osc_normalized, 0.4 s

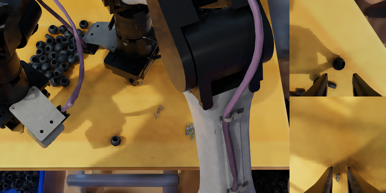R 323 -55 12, -1 -1 -100, 90 -44 -1, 17. L 219 125 39, -5 -3 -100, -78 62 2, 30. Camera -150 -74 755, 50 0 -87, 0 -100 0

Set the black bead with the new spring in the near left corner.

[0.000, 0.000, 0.000, 0.000, 0.000, 0.000, 0.62, 0.001, -0.004, 0.000, 0.000, 0.000, 0.000, 0.33]
